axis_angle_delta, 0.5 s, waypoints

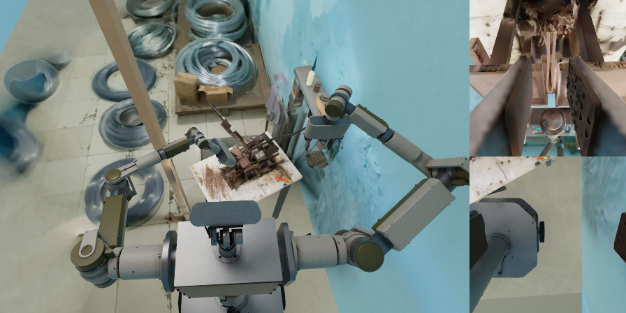R 429 -380 502, 2 0 -100, -1 -100 0, 84. L 575 -50 209, 25 -49 -84, 89 45 1, 21. Camera -177 -5 1393, 54 -3 -84, -5 -100 0

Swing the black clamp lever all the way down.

left position: -0.2 0.6 2.1; rotation: -0.09 -0.96 -0.26 0.7; gripper: 3.4
